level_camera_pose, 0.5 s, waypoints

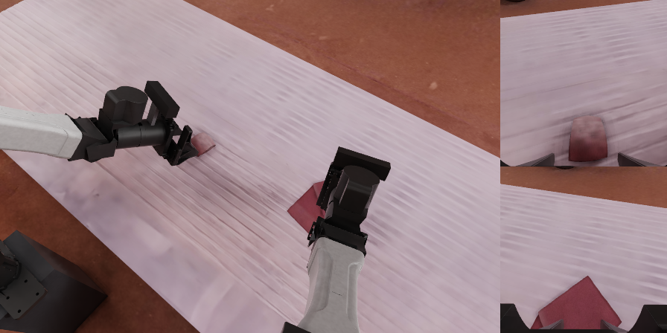R 200 649 320, 33 53 78, 92 -1 -38, 43. L -157 659 465, 68 54 49, 59 -2 -81, 74. Camera 698, 0 86 52, 100 0 0
R550662330533553578592499462043 L461665366568554549559498419074

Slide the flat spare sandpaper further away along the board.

R551666333533554578592499461043 L465665369570552549557499418074
